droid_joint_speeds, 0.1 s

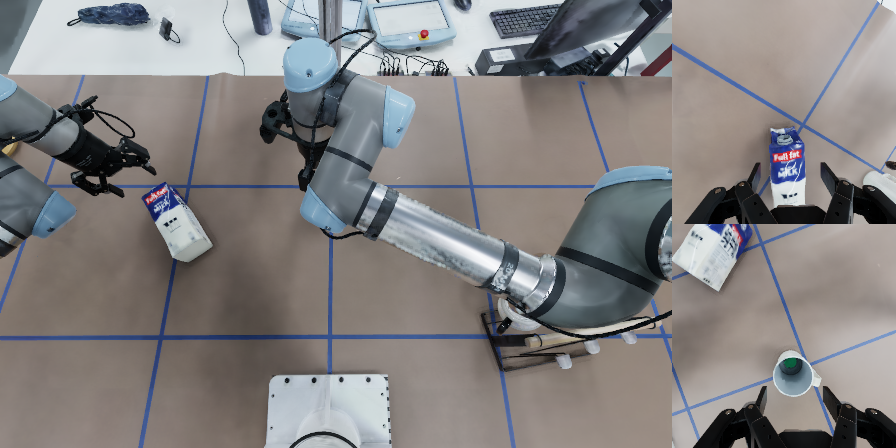R joints 38 -27 71 -96 115 -9, 552 17 154, 0 -1 -100, 94 -35 0, 83. L joints -61 -104 -90 -117 -140 -80, 546 442 129, -2 -25 -97, 52 -83 21, 88. Camera 192 -13 795, 35 -1 -94, -1 -100 1

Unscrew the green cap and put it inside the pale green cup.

[0.00, 0.01, 0.00, -0.02, 0.00, -0.01, 0.00, 0.00, 0.00, 0.00, 0.00, 0.00, 0.00, 0.00]
